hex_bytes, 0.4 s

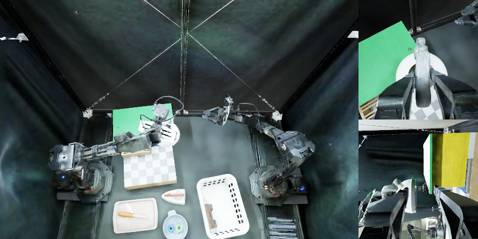R 135 1000 523, -99 -1 15, -1 100 0, 36. L -60 872 399, 26 73 63, 93 -2 -36, 19. Camera 1244, 0 90 44, 100 0 0

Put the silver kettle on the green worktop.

80080080080080080065A8FC6008D27E47F0837FFF
